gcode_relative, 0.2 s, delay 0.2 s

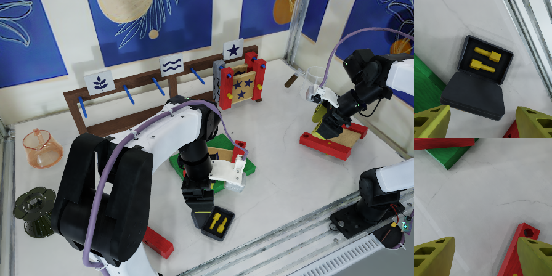R 226 -271 140, 33 44 -83, 77 -63 -3, 55. L 155 95 110, -16 -14 -98, -85 52 7, 58. Camera -200 257 693, 65 -29 -70, -41 -91 0

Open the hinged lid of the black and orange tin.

T1 G91 G1 X0.0 Y0.0 Z0.0 A0.0 B0.0 C0.0 S54.9
T2 G91 G1 X-1.7 Y-3.0 Z-4.0 A1.8 B-1.3 C7.7 S20.7
